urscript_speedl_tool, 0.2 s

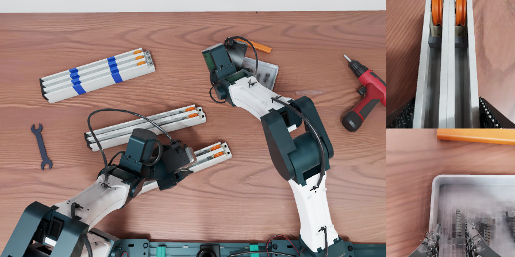R 89 871 510, 19 71 67, 96 2 -29, 21. L -54 858 208, 66 70 26, 36 0 -93, 42. Camera 900, -4 94 34, 100 4 0

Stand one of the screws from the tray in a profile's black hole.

speedl(in_tool([0.003, -0.002, 0.000, 0.01, 0.01, 0.01]), a=5) # right
rq_move(203) # right
speedl(in_tool([0.000, 0.000, 0.000, 0.00, 0.00, 0.00]), a=5) # left
rq_move(255) # left
